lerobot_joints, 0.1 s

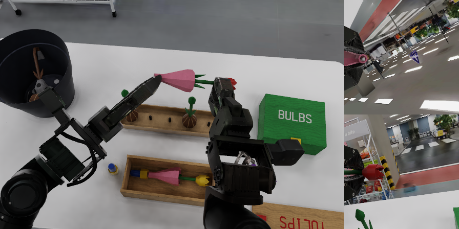R joints -1 -15 34 -130 -99 -38 -44, 516 -90 249, 92 17 -35, -37 19 -91, 8. L joints 4 20 -8 -115 79 26 -12, 492 41 280, 72 -68 16, -46 -28 84, 17. Camera 151 -25 831, 43 4 -90, 10 -100 0
{"right_j1.pos": -1.5, "right_j2.pos": -15.4, "right_j3.pos": 34.3, "right_j4.pos": -129.7, "right_j5.pos": -98.8, "right_j6.pos": -38.4, "right_j7.pos": -44.4, "right_grip.pos": 8, "left_j1.pos": 4.4, "left_j2.pos": 19.6, "left_j3.pos": -7.8, "left_j4.pos": -114.8, "left_j5.pos": 79.0, "left_j6.pos": 25.6, "left_j7.pos": -12.3, "left_grip.pos": 18}

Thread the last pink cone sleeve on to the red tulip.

{"right_j1.pos": -1.5, "right_j2.pos": -15.4, "right_j3.pos": 34.3, "right_j4.pos": -129.7, "right_j5.pos": -98.8, "right_j6.pos": -38.4, "right_j7.pos": -44.4, "right_grip.pos": 4, "left_j1.pos": 3.6, "left_j2.pos": 18.5, "left_j3.pos": -9.3, "left_j4.pos": -114.1, "left_j5.pos": 77.9, "left_j6.pos": 25.2, "left_j7.pos": -12.1, "left_grip.pos": 0}
